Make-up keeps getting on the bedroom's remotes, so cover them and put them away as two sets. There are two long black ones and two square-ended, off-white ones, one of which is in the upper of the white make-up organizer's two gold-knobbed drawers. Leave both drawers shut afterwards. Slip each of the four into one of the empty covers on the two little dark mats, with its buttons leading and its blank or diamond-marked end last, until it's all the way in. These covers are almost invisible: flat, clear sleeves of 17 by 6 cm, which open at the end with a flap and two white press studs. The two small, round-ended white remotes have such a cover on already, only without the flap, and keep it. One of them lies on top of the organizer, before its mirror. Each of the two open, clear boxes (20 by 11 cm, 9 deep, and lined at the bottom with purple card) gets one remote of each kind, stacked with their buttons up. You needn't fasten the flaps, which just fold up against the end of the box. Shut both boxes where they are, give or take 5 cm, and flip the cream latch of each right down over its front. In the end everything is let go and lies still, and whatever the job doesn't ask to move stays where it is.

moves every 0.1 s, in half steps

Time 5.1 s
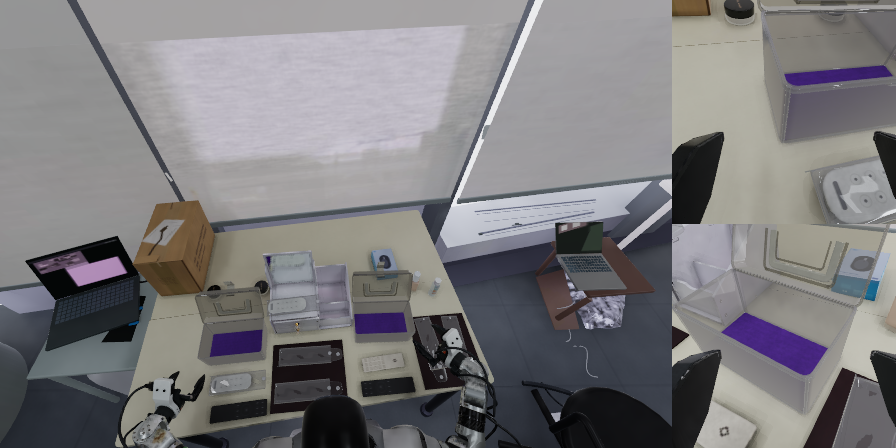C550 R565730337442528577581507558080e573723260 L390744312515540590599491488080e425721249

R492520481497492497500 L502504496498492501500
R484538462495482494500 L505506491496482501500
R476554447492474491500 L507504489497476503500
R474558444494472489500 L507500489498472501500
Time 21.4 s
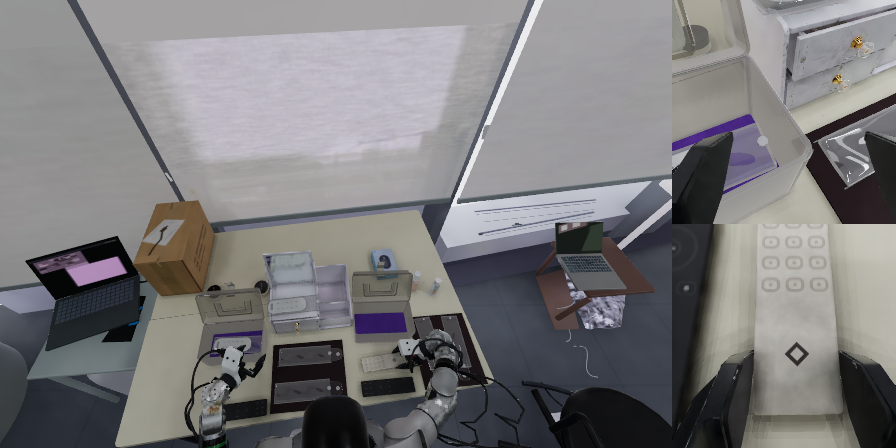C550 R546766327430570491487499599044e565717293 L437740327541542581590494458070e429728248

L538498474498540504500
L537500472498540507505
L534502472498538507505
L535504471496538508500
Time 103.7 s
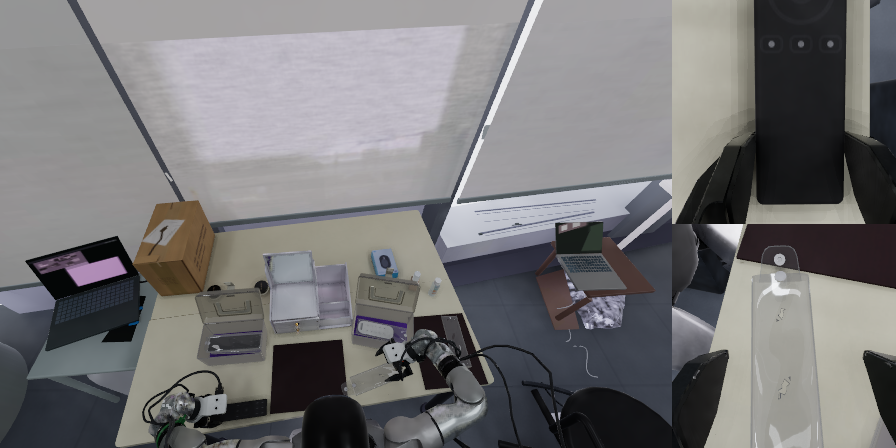C550 R532749316430569479471500596072e575697286 L412767289541591505512500401045e419703262

R488510489498494501500
R488512489
R488512489501494502500
R490510491
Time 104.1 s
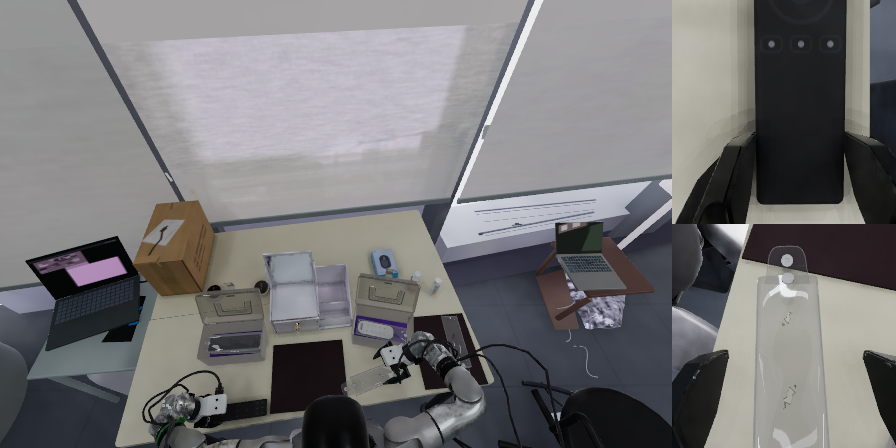C550 R530751314431569477469500595072e575698286 L412767289541591505512500401045e419703262

R492504494
R495500497
R496500498
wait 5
R482518494
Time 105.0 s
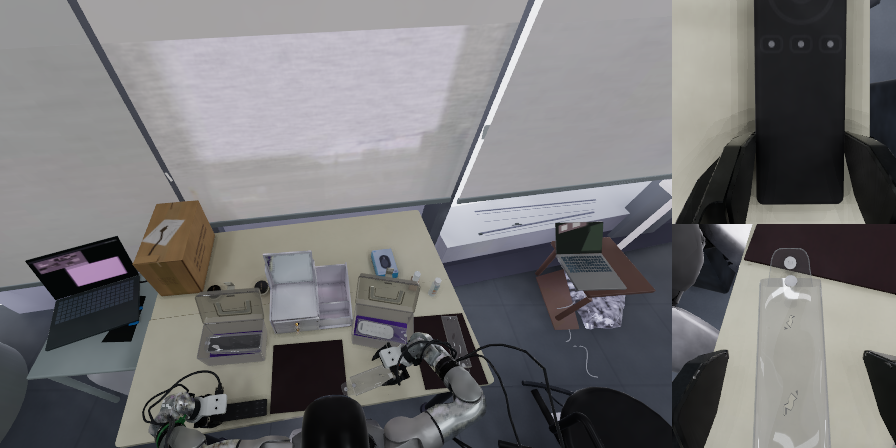C550 R529752314431568477468499595072e575699286 L412767289541591505512500401045e419703262

R470534489
R474534488
R485534492
R491534495
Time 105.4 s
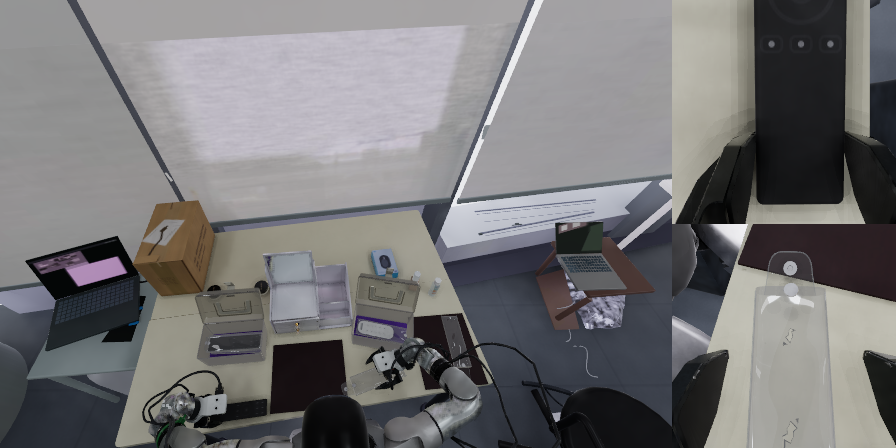C550 R524757312430568477467499594072e574702287 L412767289541591505512500401045e419703262

R491536495
R496530498
R497524497
R500520497
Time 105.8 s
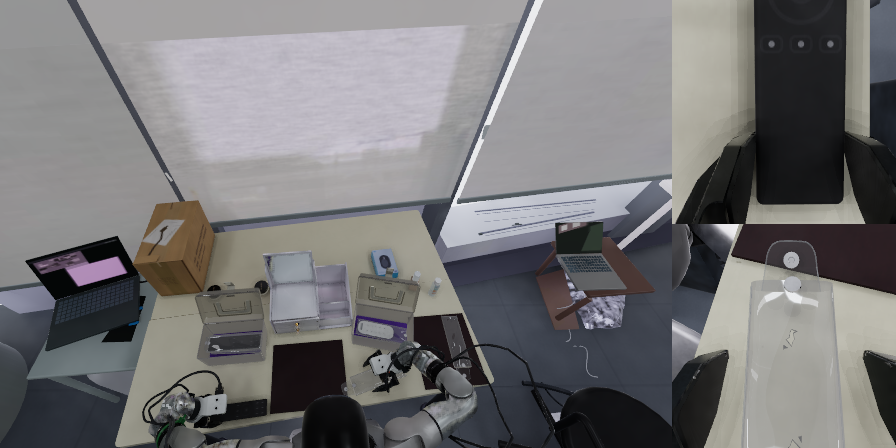C550 R523762312430568477468499595072e573705288 L412767289541591505512500401045e419703262

R502520499
R502520499
R502520499
R504516499
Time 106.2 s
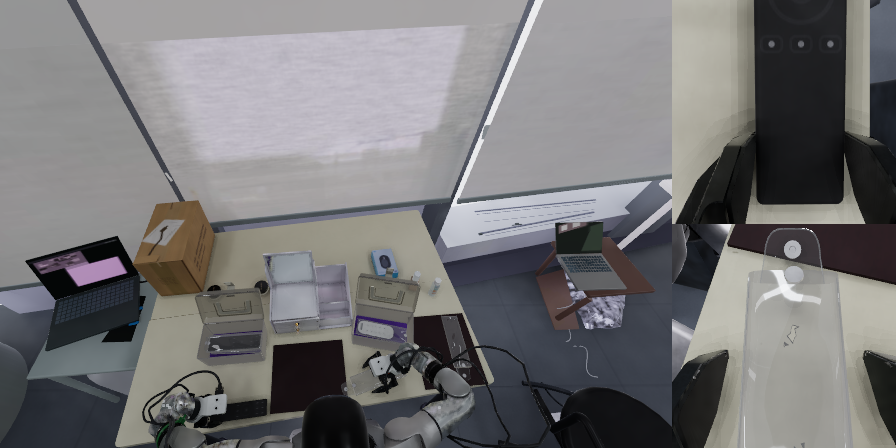C550 R523765312430568477468499595072e572707289 L412767289541591505512500401045e419703262

R504510499497500500494
R504506499497500500494
R502504499
R500502497
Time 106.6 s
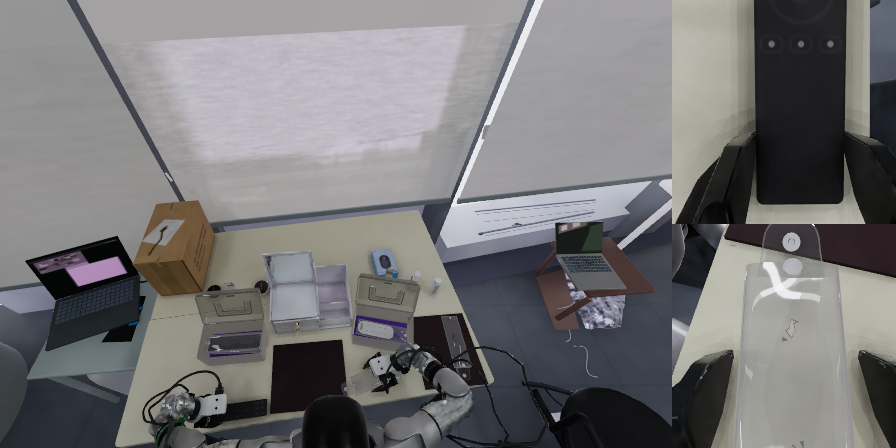C550 R523766312430568477468499595067e572708289 L412767289541591505512500401045e419703262

hold
hold
R500500497499500498473
R502500499500500500473
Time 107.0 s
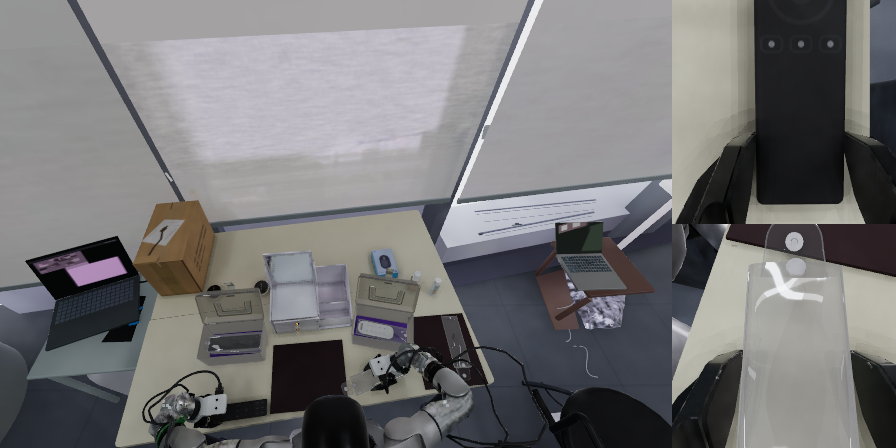C550 R523766311431568476468500595056e572708289 L412767289541591505512500401045e419703262

R502500499500500500484
R501500502500500500484
R501500502500500500484
hold
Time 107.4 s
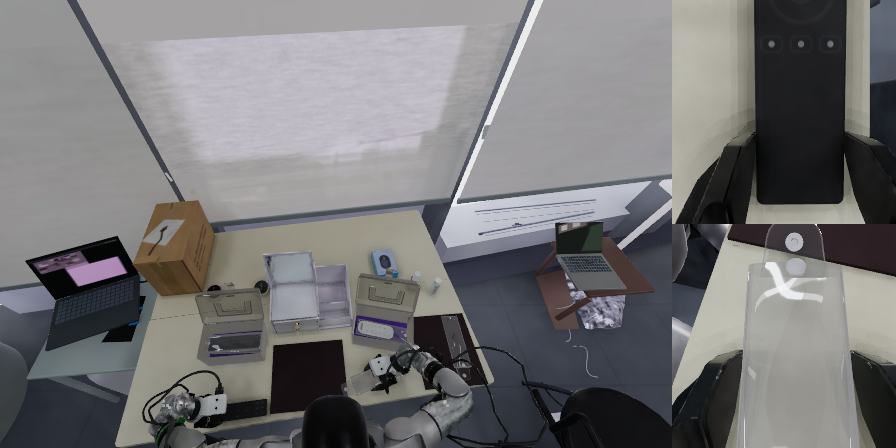C550 R523766311431568476468500595056e572708289 L412767289541591505512500401045e419702262

hold
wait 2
R492488499500502500490 L501478502
R484476500500504500490 L503456503
R464472501500510500490 L518440519
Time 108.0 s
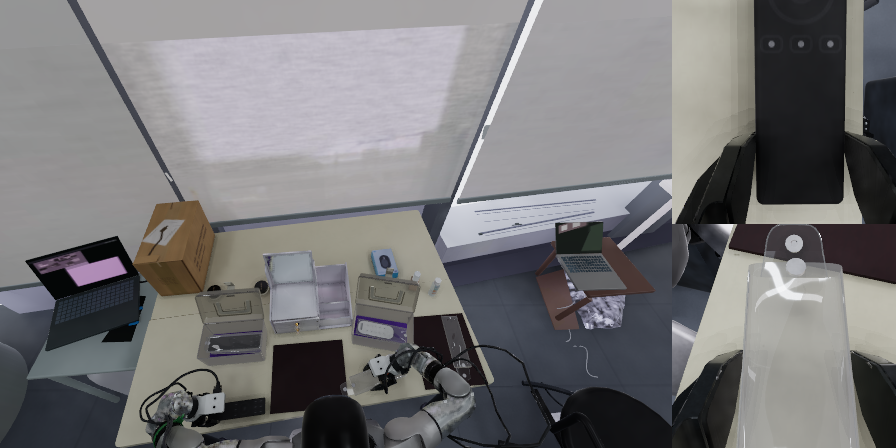C550 R522764311430568477469500595056e572707289 L411762290540592506512501401045e419698262

R450476503501516502490 L535440533500500500490
R454484501500514500490 L537454532
R456490503500514500490 L549474540501500502490
R451492504500514500490 L560490547501500502490
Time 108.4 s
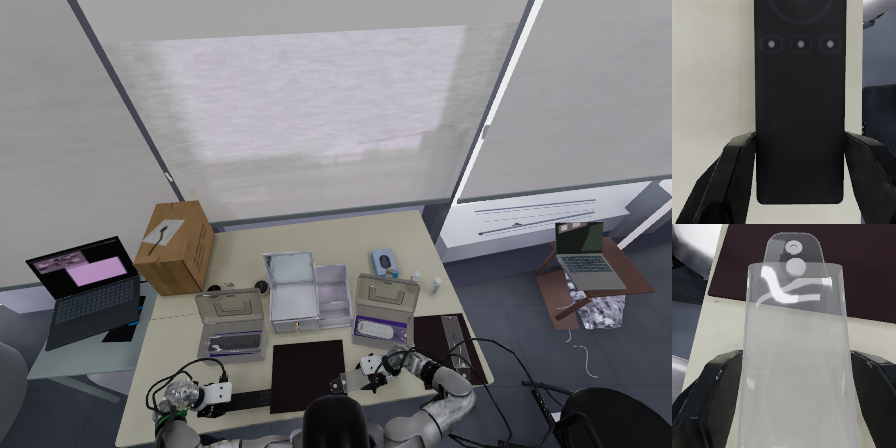C550 R514761312429568484478500598056e572705289 L418755295539592504512499401045e420690261

R453494503501512502490 L557494546
R452496501501514502490 L560500541499504506490
R450500503503516500490 L564502540501504507490
R452500501503514500490 L563502536501504504490
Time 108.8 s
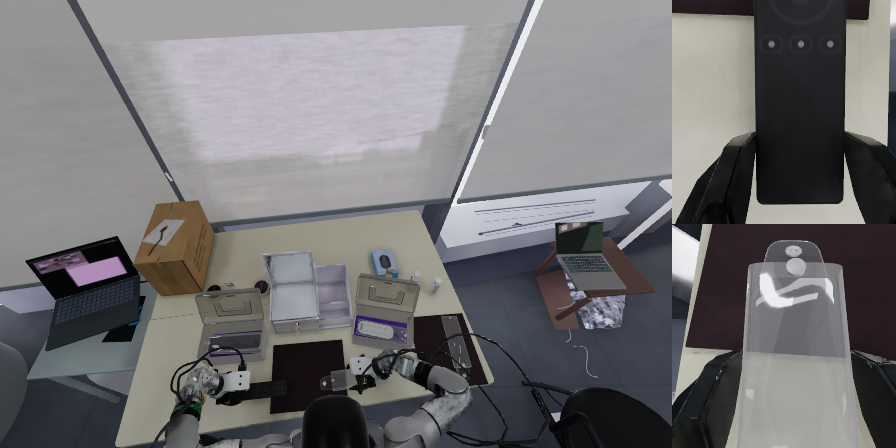C550 R506762312427568490487500599056e570707291 L429755301537593503511499401045e420690262

R457510502503512500490 L567506533501504504490
R460520502502510499490 L572506534503506503490
R464520501500508500490 L568506529501506502490
R482514500 L556502521
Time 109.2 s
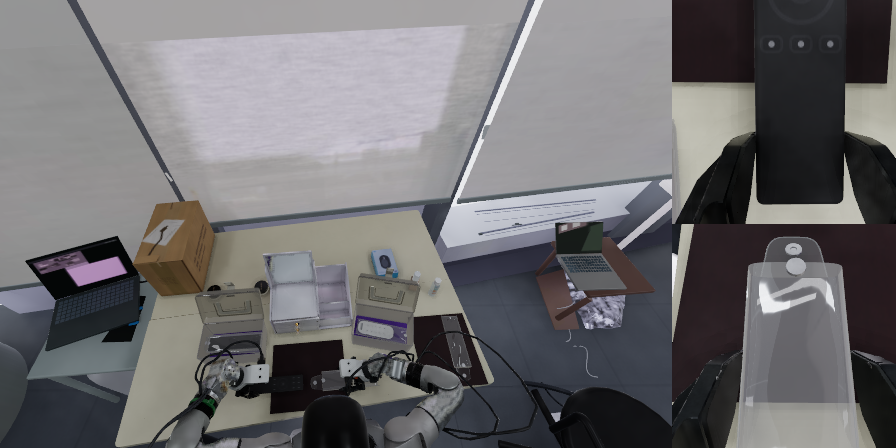C550 R500764312427568495493500600056e567710294 L440757306536593501509498400045e420694264

R497506503 L550498513
L536496509
L533498509
L533500512506502501490
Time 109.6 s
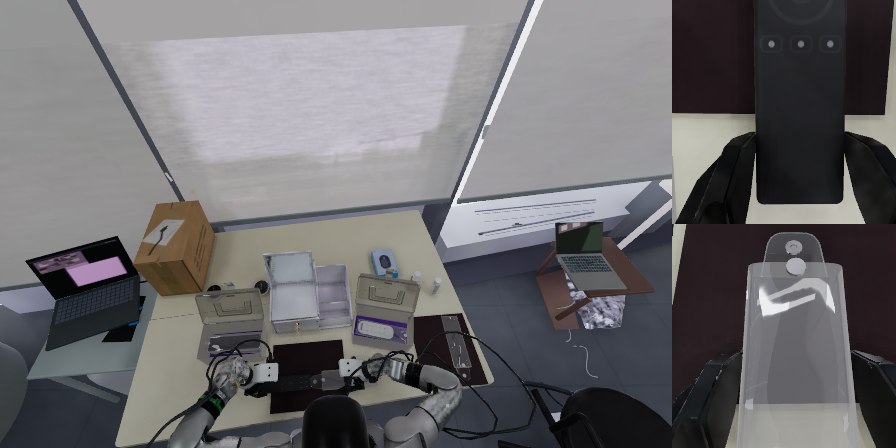C550 R500765312427568495494500600056e567711294 L446758306536593500510496401045e420696265

L537500511506504501490
L526498510506504501490
L515504508506504501490
L509508508
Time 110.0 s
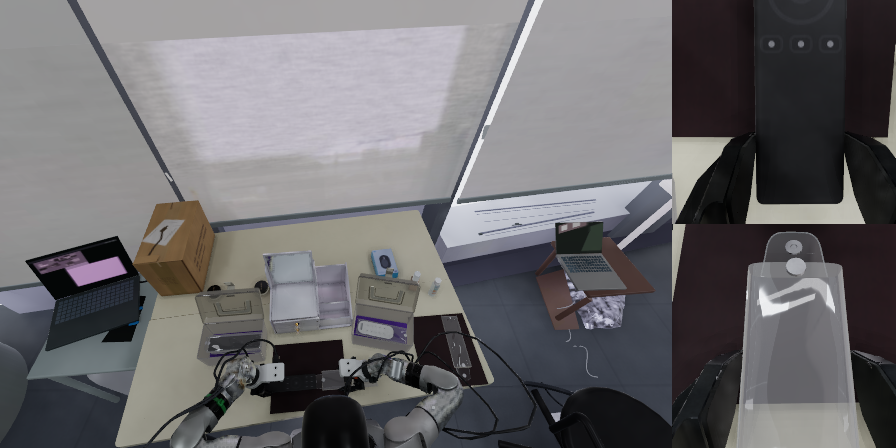C550 R500765312427568496494500600056e567711294 L449759307535594501509497400045e420698266

L509512508
L508514506
L508514506
L507512505
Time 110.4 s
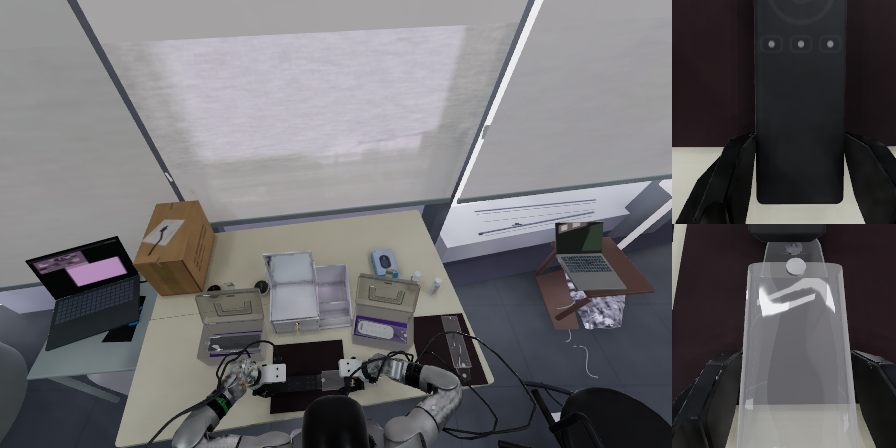C550 R499765312427568495494500600056e567711294 L450762307535594501509498400045e420700267

L507506505
L505500506e500514500
L505498506e500512500
L506494511
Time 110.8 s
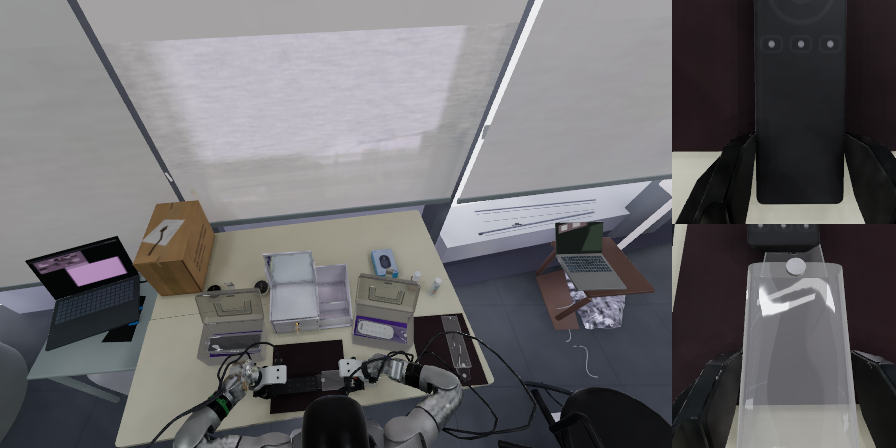C550 R499765312427568495494500600056e567711294 L450763306535594501509497400045e420702267

L504490515506502501490
L506492511
L506494508
L503496503
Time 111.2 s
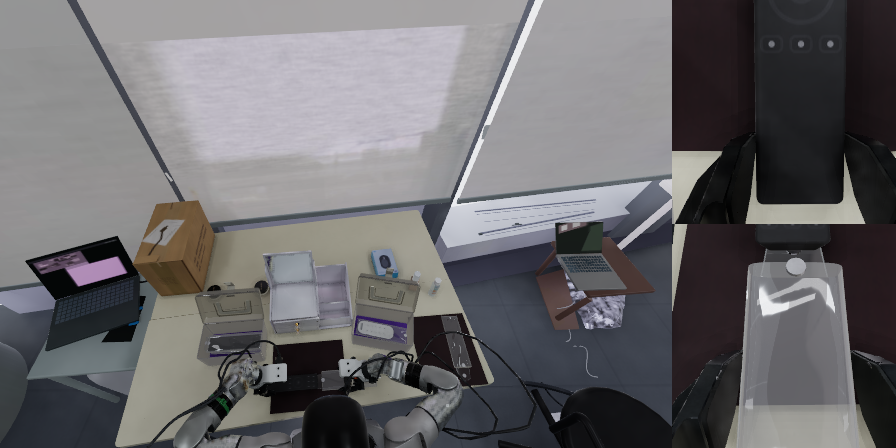C550 R499765312427568495494500600056e567711294 L450762308535594502509499400045e420702267

hold
hold
hold
hold
L503506500
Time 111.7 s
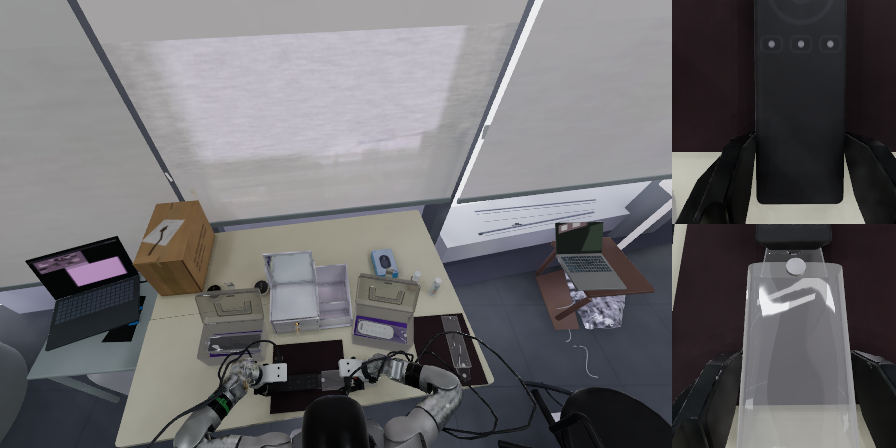C550 R499765312427568495494500600056e567711294 L450762308535594503509500400045e420702267

L504510502
L510512502
L511512501
L518508503
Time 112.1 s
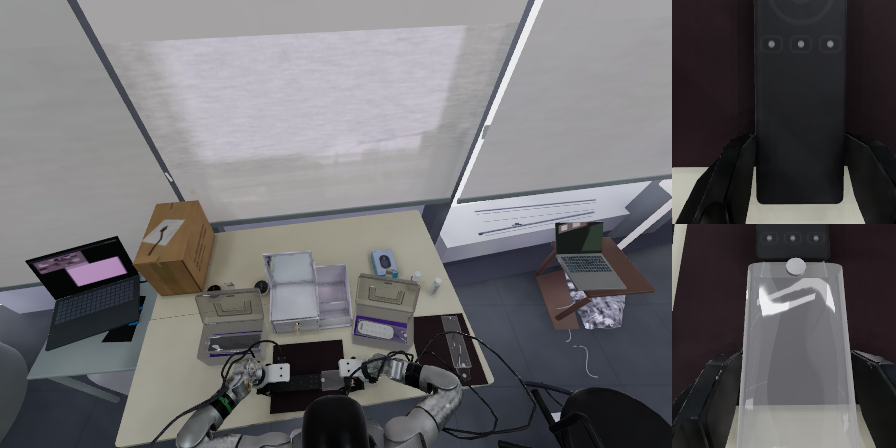C550 R499765312427568495494500600056e567711294 L453763308536593502508499400045e420704268

L521504501
L527504501
L528502500
L540506501502500496490
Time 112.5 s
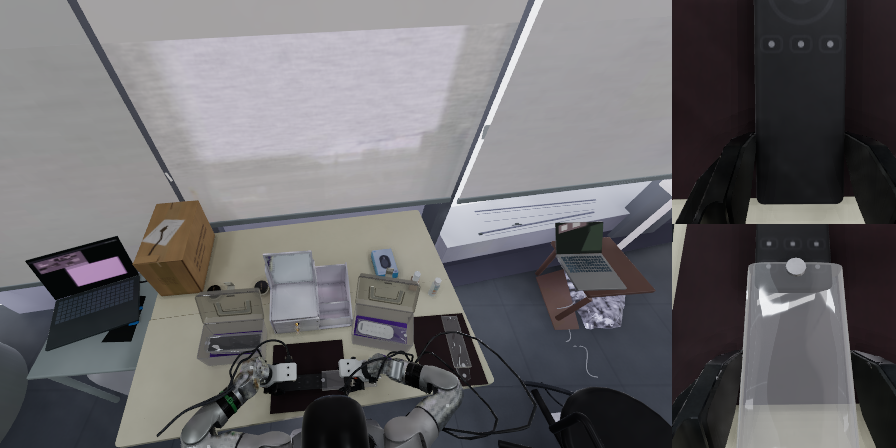C550 R500765312427568495494500600056e567711294 L458764309536593502508499400045e421708271

L545508501502500493490
L555508504501500492490
L561506504
L557504502
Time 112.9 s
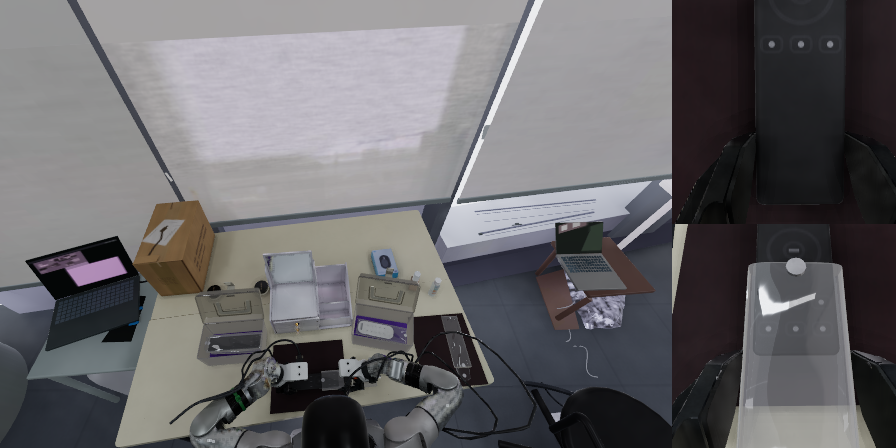C550 R499765312427568495494500600056e567711294 L468765310541591502508499400045e423713275

L550504500
L538506499498500501490
L522504498
L517504499
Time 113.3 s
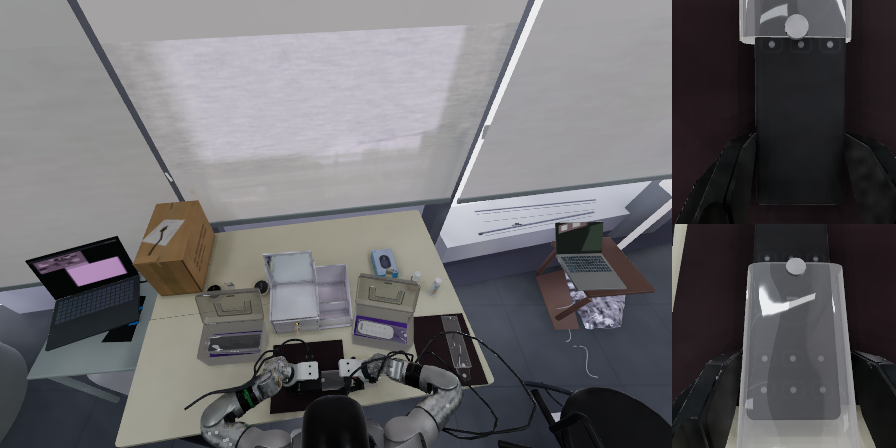C550 R499765312427568495494500600056e567711294 L474765310541591502508499400045e426716279

L516502500
L520502502
L521502501
L521502501
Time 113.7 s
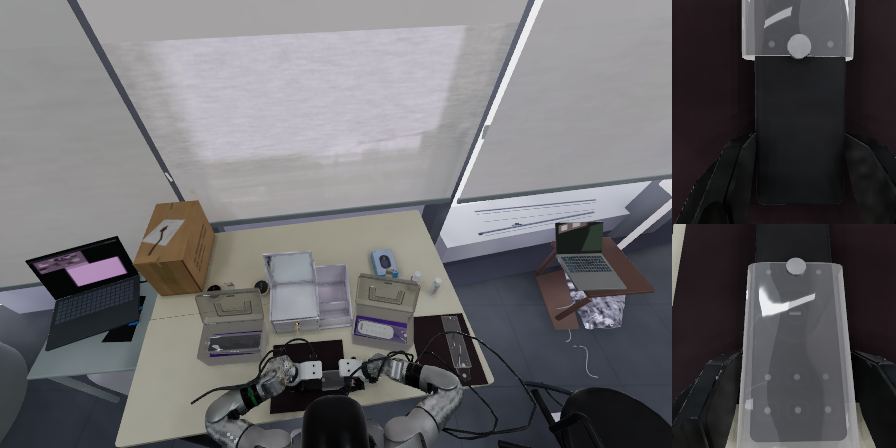C550 R500765312427568496494500600056e567711294 L477765310540591502508498400045e428718282

L520502499502502499490
L516500500
L513500500502500499517
L507500499500500500517
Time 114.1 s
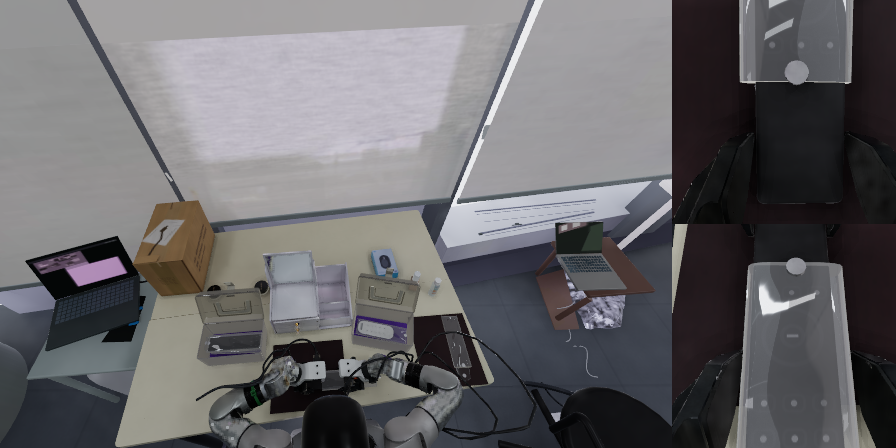C550 R499765312427568495494500600056e567711294 L480765310541591502508499400053e429719283

L503500500501500502513
hold
hold
hold
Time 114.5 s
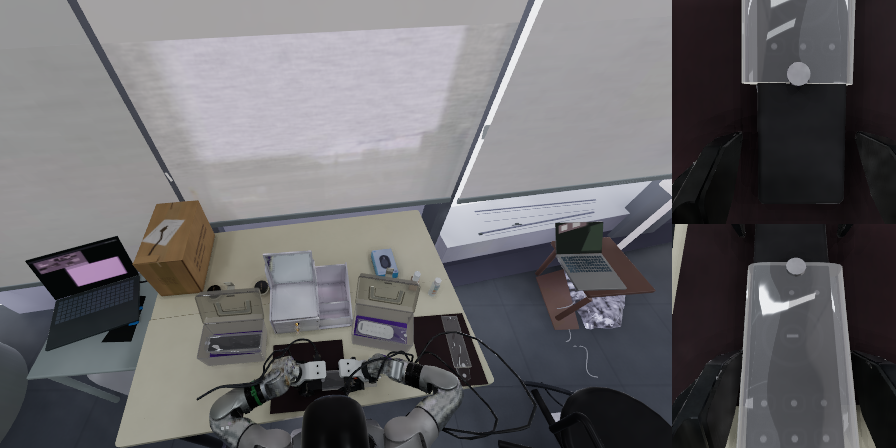C550 R499765312427568495494500600056e567711294 L480765310541591503508499400060e430719283

hold
hold
hold
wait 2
R504474502 L480482498
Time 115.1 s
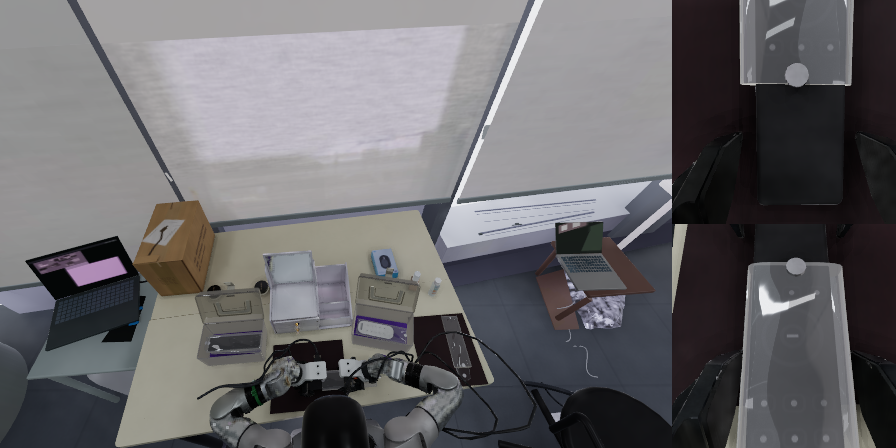C550 R500765312427568496494500600056e568710293 L479765310540592503508500400060e429718282

R508446501501500502490 L461462496
R518406506500502516490 L447442502501488492500
R519382507497502528490 L449434504500478484500
R519390513498504541490 L466446513503468479496
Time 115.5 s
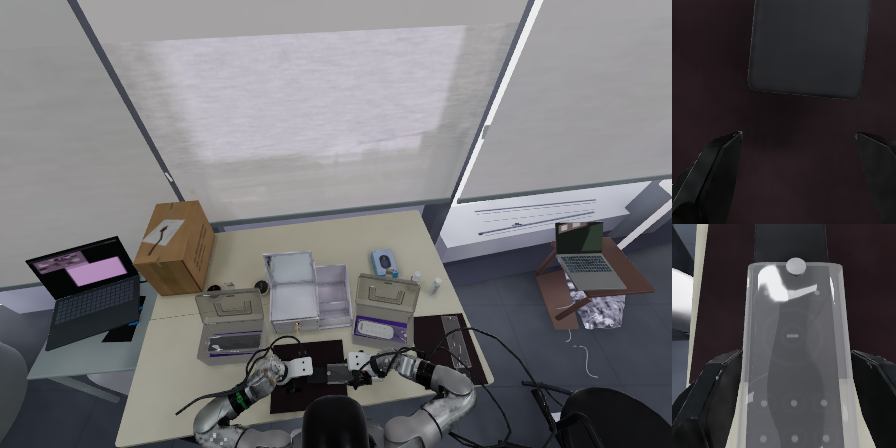C550 R504751314422563497496499600056e572703290 L470757311542590508518500402060e424713276

R513408513497502547490 L485460520505466478500
R513432518498504551490 L499476524506462476494
R520442527501508548490 L495484525507460481500
R527442532503512547490 L496490527509458480495
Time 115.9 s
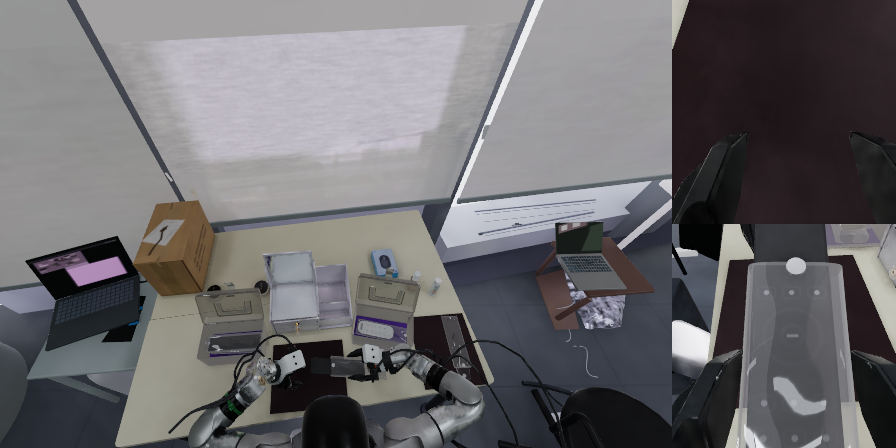C550 R507740316408539498498502600056e575702285 L469754314550584521539499408053e423714271

R535436539504514546490 L496490527510460481500
R543432545505518543490 L496492527512462483500
R547430550506522539490 L492492525513464484500
R539444540505520527490 L494496518509472490500
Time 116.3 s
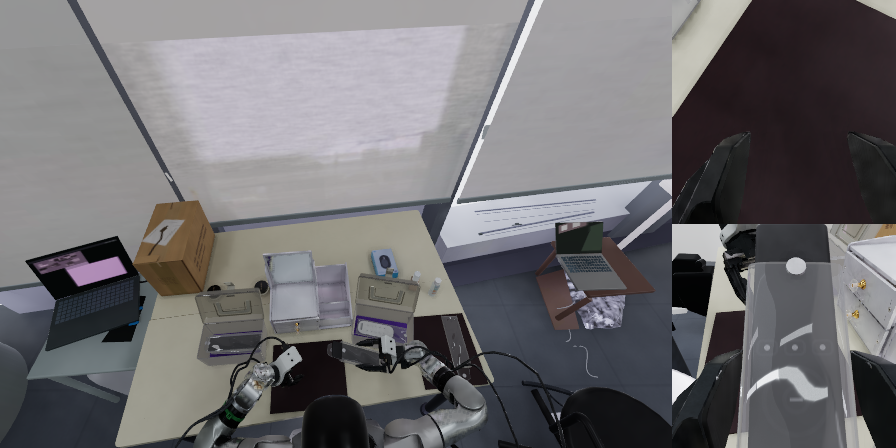C550 R513731322402517507507501600056e576703282 L469753318552577537558500419051e424721267

R541446544505520519490 L494496515509476490495
R547448550504522515490e507494486 L496500514509476490495
R554444556506526513490e507492486 L496502514509474490500
R553460567505522496490 L495498519511470488500
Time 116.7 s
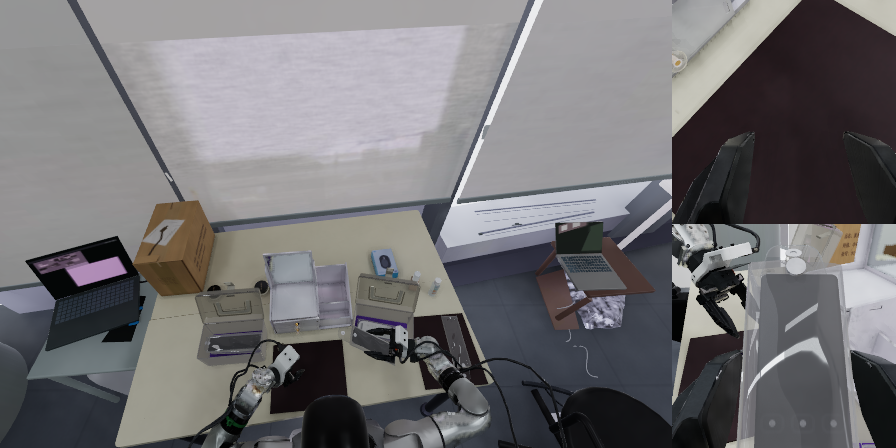C550 R520723329402509518519501598056e577702281 L469753321550570550570501428047e427727264

R551474574502516477490 L493498519514468488500
R539490559499512477490 L493502511508476491500
R531510547494508471490 L492496515509474492495
R523524543492504465490 L491492520512468493495
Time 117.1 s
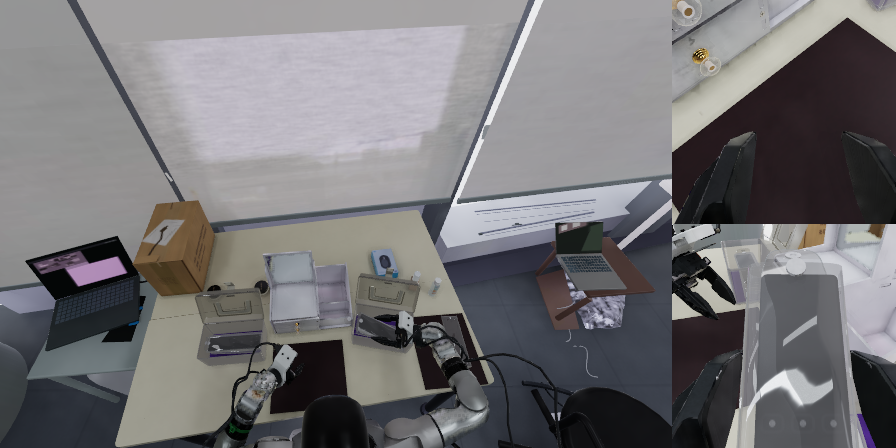C550 R525722339405523523523498597056e576699284 L468752325545563564581501442044e432732261

R521532550493502457490 L493490519512462490495
R524540550490502454490 L488486517512460493500e535530495
R521544550491502458490 L489484515509464495500e528522503
R518542547493504467490 L495486509506472495500
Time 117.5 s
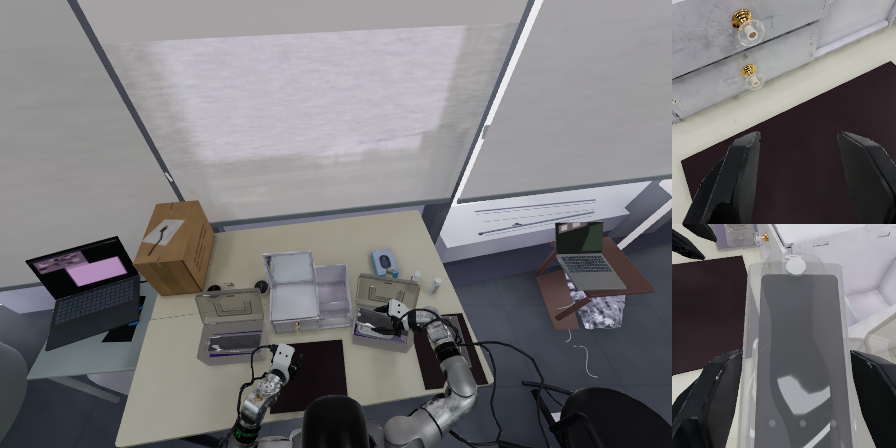C550 R527728347413546519520497598056e571699292 L466749329530555578593502463041e438738261

R516538541494504474490 L501488507503480495500
R517526536496504480490 L499492506502484496500
R514512523500504487490 L499496508503488497500e504502505
R513500513501504494490 L499500511503488497500e494496502
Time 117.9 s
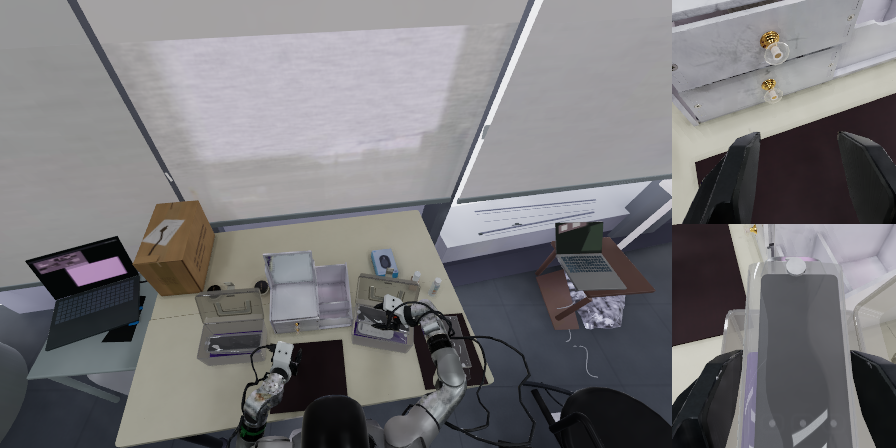C550 R528734351419555518520497598056e567700297 L465746332521552583597502474041e442741264

R508494506 L503500513502492496500
R506492508 L509504511501492494500
R504490507 L507500512502492496500
R502490506 L506502511500492497500e499498508
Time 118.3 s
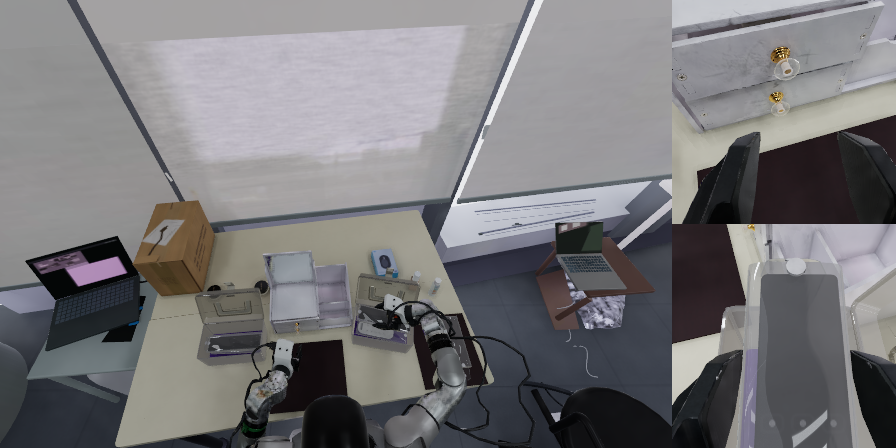C550 R529733351419556519521497598056e567700297 L464746335516550585598501481041e442741265

R503492503 L502502512500492497500e494494508
R503496503 L507504505
R503496503 L511504501
R501496502 L510504497
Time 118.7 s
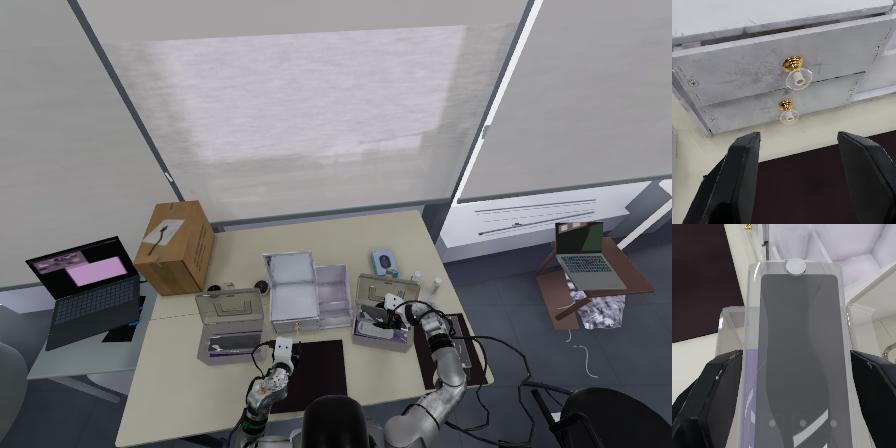C550 R529733352419556520521497598056e567700297 L464745336513549586599500485041e442740266

L510504497
L510504497
L510504497
L507504496
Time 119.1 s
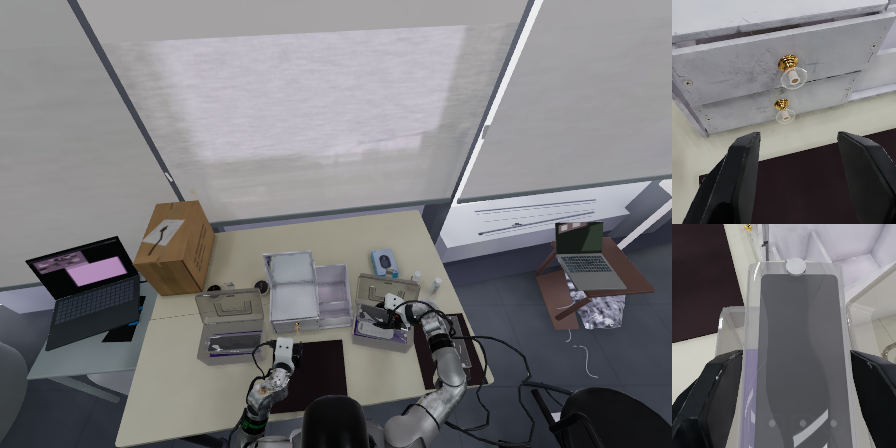C550 R529733352419556520522497598056e567700297 L465746336514549586599500484041e442740266

L503502497
hold
hold
hold
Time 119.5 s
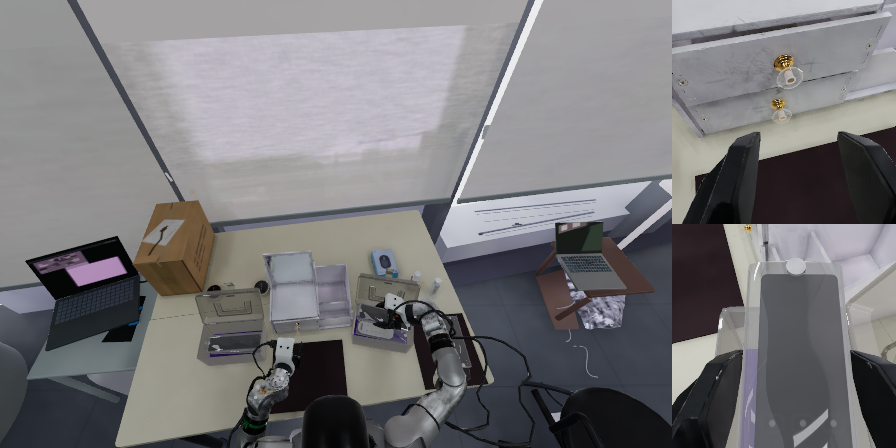C550 R529733352419556520522497598056e567700297 L465746336515549586599499483041e442740266

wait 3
R497510500501500502490 L500506516
R494520499 L500510534
R493536501503500503490 L501510548
R496546501 L504508551
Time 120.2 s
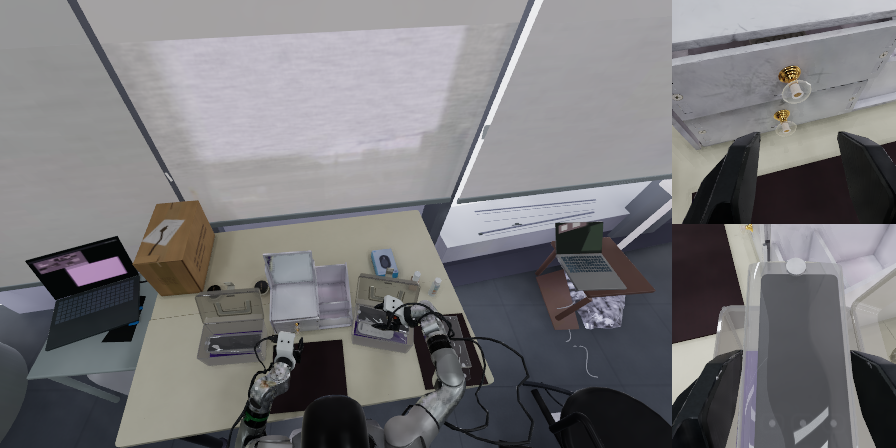C550 R528736352418554520521496598056e567702297 L465747341515550585599499484041e442739269

R504554502503502500490 L505506550
R511558501503502495490 L505506550
R508566501502502490490 L504504533501498502465
R506568501501502486490 L501502517501498502465
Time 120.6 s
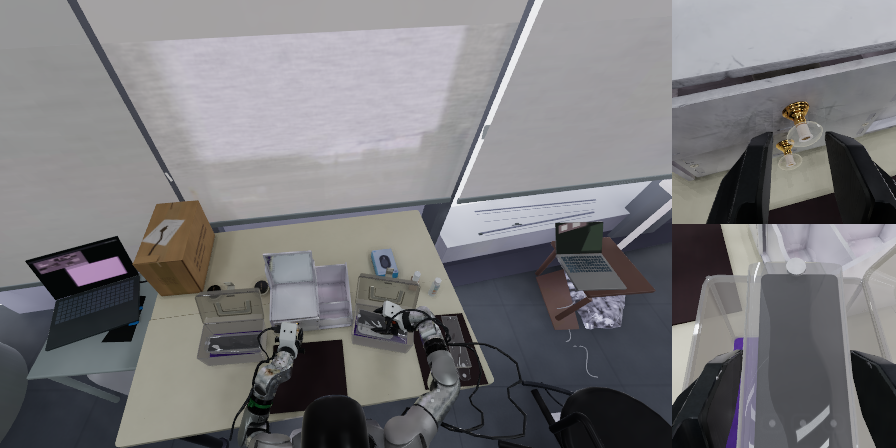C550 R528744352419554522522494597056e565707298 L466749348514551585599499484022e443738274

R500578500497502474490 L502496506501500502479
R497590500492504465490 L501494504501500502490
R501594494487504466490 L504494486506504501490
R504578489488502479490 L506494469510508499490
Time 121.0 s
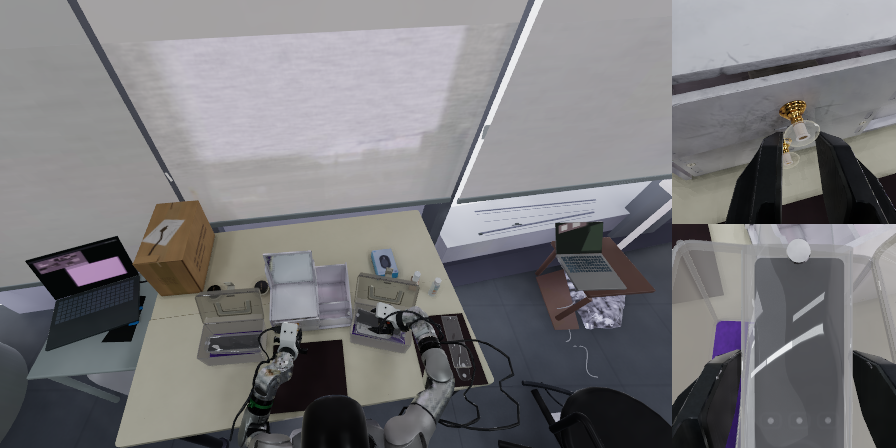C550 R527750355425561525522488597056e562708300 L466749347515550585599499483017e442738272

R509572482487502485490 L508492444517514499490
R506566476486502486490 L509492430520518499490
R508538478489500493514 L513488422522520498490
R508522488493500495507 L514490420520520496490
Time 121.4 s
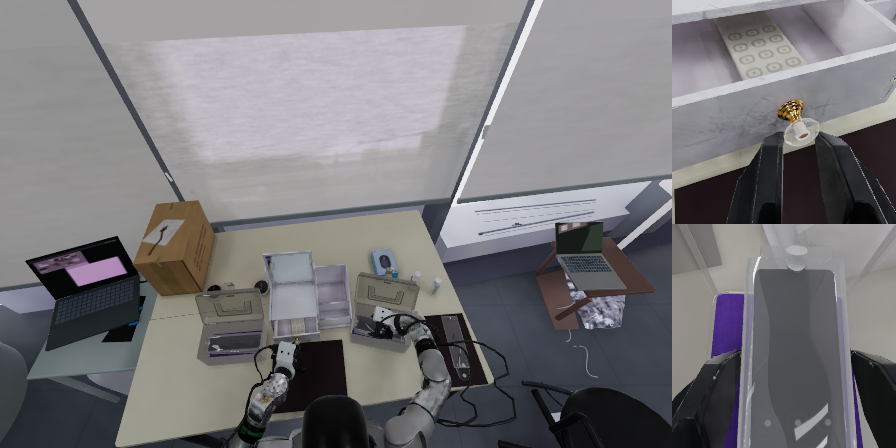C550 R528757353429566523523492597061e561710300 L468749334524541588597499474016e437737256

R509496490496500495500 L513488422520520496490
R511472491 L513488422522520495490
R515444490 L512490433519518497490
R508428494 L512486446519514497490
